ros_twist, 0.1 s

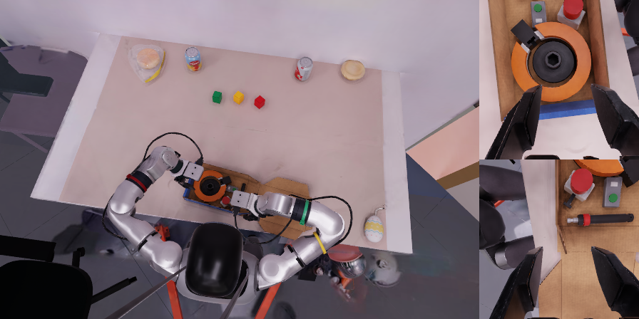R 196 -61 86, 5 36 -93, 99 -16 -1, 50. L 277 128 85, -16 -50 -85, -96 26 2, 50. Camera 2 -39 1057, 36 2 -93, 10 -99 2

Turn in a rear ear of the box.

right_twist: {linear: {x: 0.000, y: 0.000, z: 0.000}, angular: {x: 0.00, y: 0.00, z: 0.00}}
right_gripper: {position: 0.050}
left_twist: {linear: {x: -0.003, y: 0.003, z: 0.001}, angular: {x: 0.00, y: 0.00, z: 0.00}}
left_gripper: {position: 0.051}
